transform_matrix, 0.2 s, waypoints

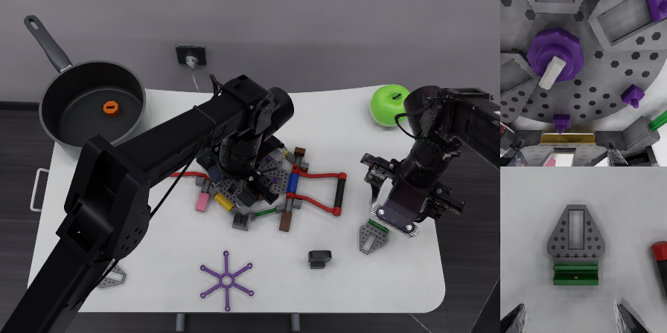R 304 -271 63, -22 14 -96, 53 85 1, 59. L 344 11 31, -16 13 -98, -68 -73 1, 51. Camera 19 -13 841, 42 -2 -91, 0 -100 2
right matrix: -0.819 0.530 -0.221 0.304 0.510 0.848 0.144 -0.271 0.264 0.005 -0.965 0.063; gripper: 0.059
left matrix: 0.714 -0.680 -0.163 0.344 -0.667 -0.733 0.133 0.011 -0.210 0.014 -0.978 0.031; gripper: 0.051

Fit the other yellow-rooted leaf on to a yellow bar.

right matrix: -0.819 0.530 -0.221 0.304 0.510 0.848 0.144 -0.271 0.263 0.005 -0.965 0.063
left matrix: 0.705 -0.686 -0.179 0.340 -0.669 -0.727 0.155 0.016 -0.236 0.010 -0.972 0.029; gripper: 0.016
